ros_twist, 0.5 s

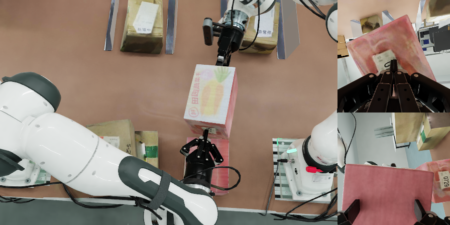R 195 -163 257, -96 29 -2, -3 -19 -98, 89. L 4 -123 260, 95 -18 -27, 23 96 18, 1. Camera -231 -14 1160, 31 0 -95, 4 -100 1

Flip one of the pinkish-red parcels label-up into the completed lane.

right_twist: {linear: {x: 0.081, y: -0.006, z: -0.015}, angular: {x: 0.63, y: -0.10, z: 0.20}}
right_gripper: {position: 0.089}
left_twist: {linear: {x: 0.078, y: 0.005, z: -0.020}, angular: {x: 0.61, y: -0.19, z: -0.15}}
left_gripper: {position: 0.000}
